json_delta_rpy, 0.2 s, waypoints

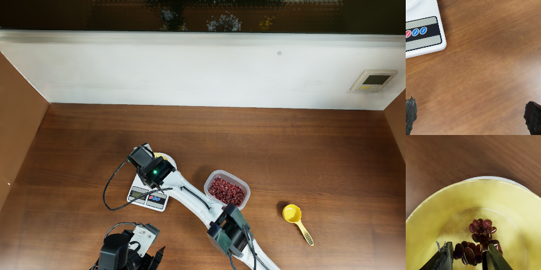R 408 235 78, 44 29 -85, 55 -83 1, 20. L 146 188 136, 56 -30 -77, -47 -88 1, 90. Camera 67 19 941, 50 2 -87, 4 -100 0

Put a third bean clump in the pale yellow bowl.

{"right": {"position": {"x": -1.7, "y": 0.3, "z": -1.0}, "rotation": {"roll": -0.1, "pitch": 0.2, "yaw": 0.3}, "grip": 0.20}, "left": {"position": {"x": -0.1, "y": 0.1, "z": 0.0}, "rotation": {"roll": 0.1, "pitch": 0.0, "yaw": 0.1}, "grip": 0.95}}
